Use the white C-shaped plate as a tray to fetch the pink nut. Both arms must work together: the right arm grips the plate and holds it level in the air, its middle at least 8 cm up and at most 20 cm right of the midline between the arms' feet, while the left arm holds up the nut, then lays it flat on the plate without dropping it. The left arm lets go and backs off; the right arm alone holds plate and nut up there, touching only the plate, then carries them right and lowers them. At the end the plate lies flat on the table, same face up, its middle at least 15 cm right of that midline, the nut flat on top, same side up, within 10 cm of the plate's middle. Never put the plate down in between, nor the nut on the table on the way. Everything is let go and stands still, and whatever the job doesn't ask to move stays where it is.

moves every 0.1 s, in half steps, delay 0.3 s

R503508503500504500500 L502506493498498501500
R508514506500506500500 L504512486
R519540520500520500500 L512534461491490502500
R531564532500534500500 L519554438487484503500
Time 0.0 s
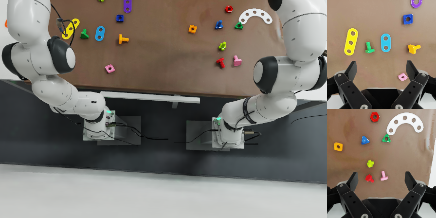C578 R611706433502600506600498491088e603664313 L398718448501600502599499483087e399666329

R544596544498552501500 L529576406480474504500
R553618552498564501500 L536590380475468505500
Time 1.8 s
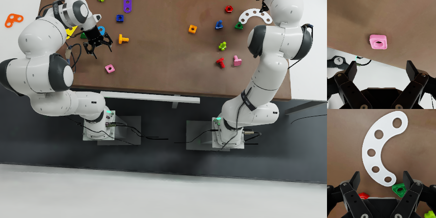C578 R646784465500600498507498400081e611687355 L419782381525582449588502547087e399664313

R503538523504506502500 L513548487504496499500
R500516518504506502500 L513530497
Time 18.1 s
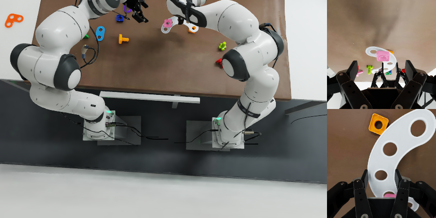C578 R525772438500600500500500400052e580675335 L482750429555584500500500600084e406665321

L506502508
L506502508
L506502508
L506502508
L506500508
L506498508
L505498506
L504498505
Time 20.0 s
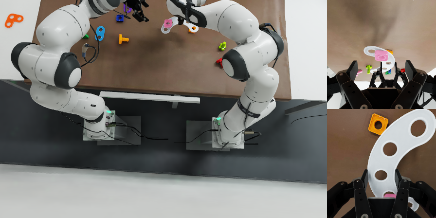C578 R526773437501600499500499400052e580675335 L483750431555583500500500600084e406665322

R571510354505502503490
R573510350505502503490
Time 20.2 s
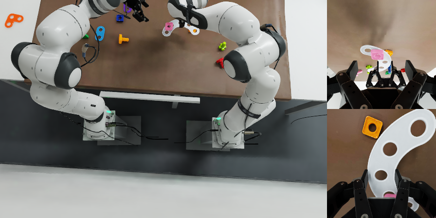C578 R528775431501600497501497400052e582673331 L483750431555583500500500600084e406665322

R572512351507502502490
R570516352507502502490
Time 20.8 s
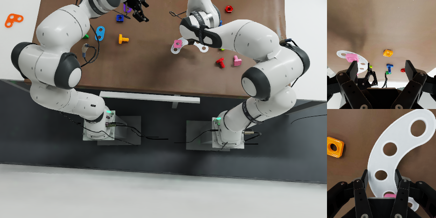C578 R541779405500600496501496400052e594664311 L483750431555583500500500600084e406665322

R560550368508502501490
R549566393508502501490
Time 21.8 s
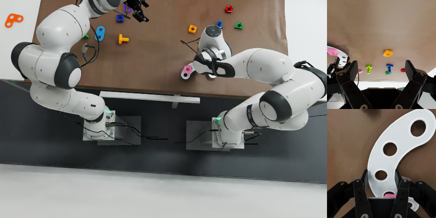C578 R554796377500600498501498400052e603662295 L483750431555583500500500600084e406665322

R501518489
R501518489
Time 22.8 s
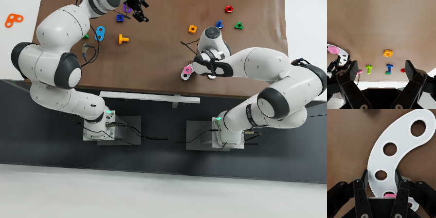C578 R554799378500600498501498400052e602662297 L483750431555583500500500600084e406665322

R500510487
R500508487503502500508
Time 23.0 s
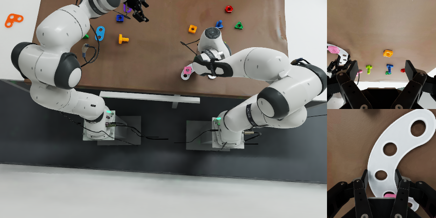C578 R554799378500600498501498400052e602662298 L483750431555583500500500600084e406665322

R500506487503502500505
R501502489503502500504
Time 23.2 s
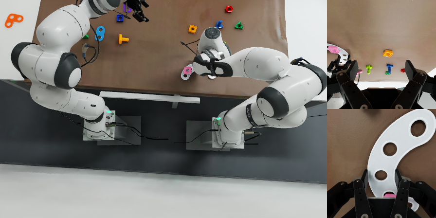C578 R554800378500600498501498400055e602662298 L483750431555583500500500600084e406665322

R502496490503502500509
R502486490503502500519
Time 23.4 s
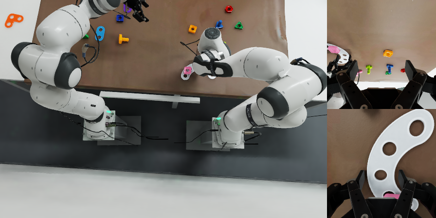C578 R554800377500600498501498400061e602662298 L483750431555583500500500600084e406665322

R502476490503502500511
R502444490503502500510
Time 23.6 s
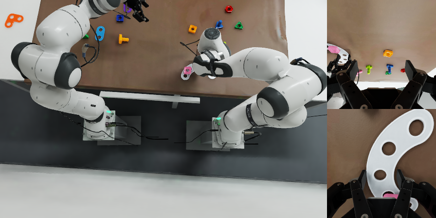C578 R554800377500600498501498400069e602662298 L483750431555583500500500600084e406665322

R502414490
R502394490
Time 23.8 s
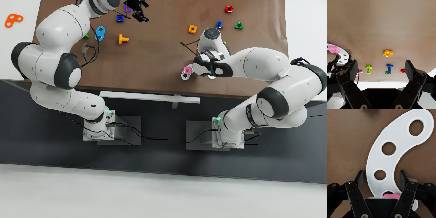C578 R554800377500600498501498400078e602662297 L483750431555583500500500600084e406665322

R505386491
R507410489
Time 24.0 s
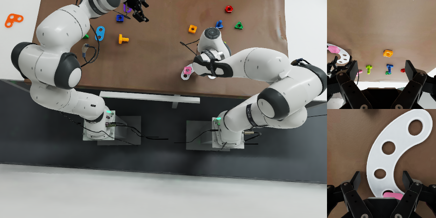C578 R554797377500600498501498400080e603662295 L483750431555583500500500600084e406665322

R510438490
R510466490
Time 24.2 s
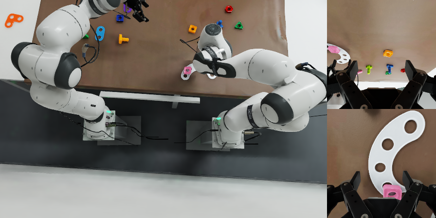C578 R553789377500600498502498400080e606662291 L483750431555583500500500600084e406665322

R510484490
R509492492
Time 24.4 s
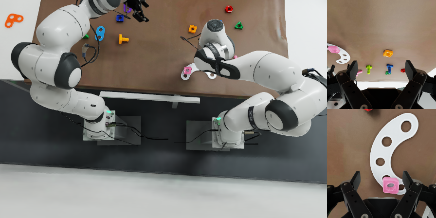C578 R553784377499600499502499400080e608663287 L483750430555583500500500600084e406665322

R509492492
R509492492
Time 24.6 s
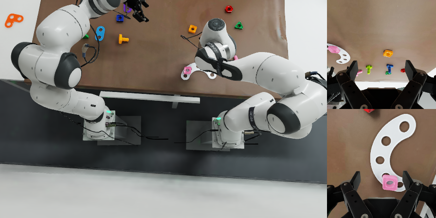C578 R553782377499600499502499400080e609663285 L483750430555583500500500600084e406665322

R508492491
R506492492
R505492493
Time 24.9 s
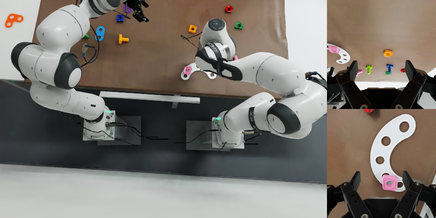C578 R554782377499600499501499400080e609663285 L483750430555583500500500600084e406665322

R505494496
R505498496
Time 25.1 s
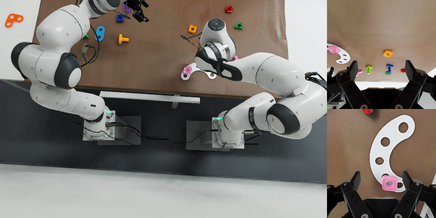C578 R554782377500600499501499400080e609663285 L483750430555583500500500600084e406665322

R503502497
R502506496
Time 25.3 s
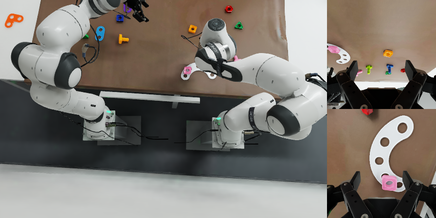C578 R554781377500600499500499400080e609663284 L483750430555583500500500600084e406665322

R502506496
R502504499
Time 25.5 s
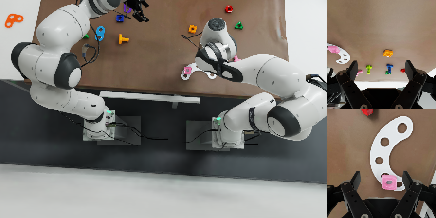C578 R554780377500600500500500400080e609663283 L483750430555583500500500600084e406665322

hold
hold
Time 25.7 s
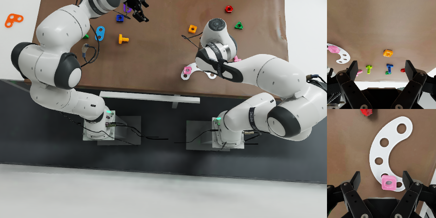C578 R555781376500600499500499400080e609663283 L483750430555583500500500600084e406665322

hold
hold
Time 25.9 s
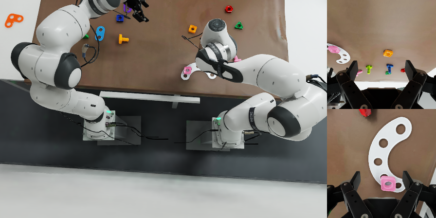C578 R555781376500600499500499400080e609663283 L483750430555583500500500600084e406665322

hold
hold
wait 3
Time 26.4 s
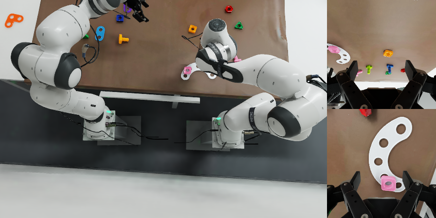C578 R555781376500600499500499400080e609663283 L483750430555583500500500600084e406665322

hold
hold
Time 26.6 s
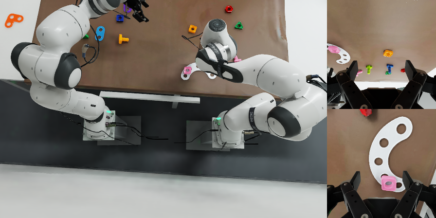C578 R555781376500600500500500400080e609663283 L483750430555583500500500600084e406665322

hold
hold
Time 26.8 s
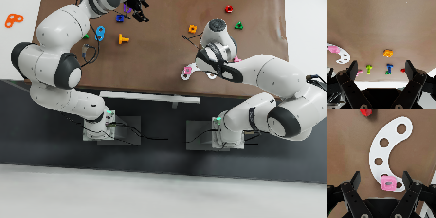C578 R555781376500600500500500400080e609663283 L483750430555583500500500600084e406665322

hold
hold
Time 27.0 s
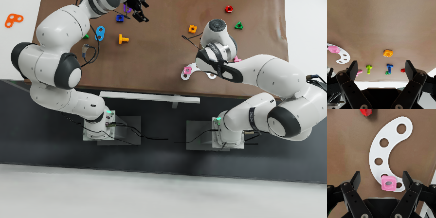C578 R555781376500600500500500400080e609663283 L483750430555583500500500600084e406665322

done
